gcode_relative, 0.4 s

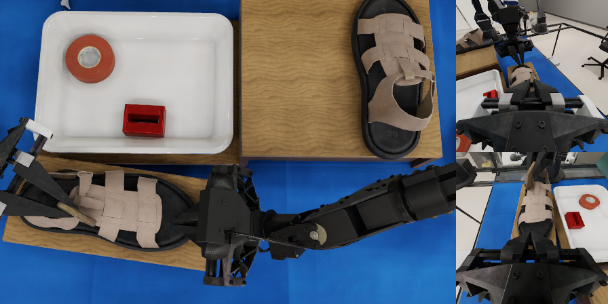R -116 62 94, 5 81 -58, 100 -6 0, 0. L -104 200 158, -39 -84 -37, -91 42 0, 3. Camera -162 12 777, 21 -2 -98, 1 -100 2

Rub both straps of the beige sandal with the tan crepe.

T1 G91 G1 X0.3 Y-0.1 Z0.1
T2 G91 G1 X-6.4 Y-28.6 Z-6.6 A0.0 B0.0 C-0.4 S0.0
